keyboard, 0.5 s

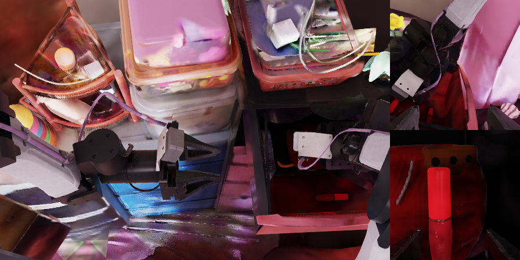R 299 811 351, -15 85 51, 0 -52 86, 44. L 31 608 218, 100 -4 1, 0 -21 -98, 50. Camera 941, 0 91 42, 100 0 0

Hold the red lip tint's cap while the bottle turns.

R> a2 r90 s44 z15
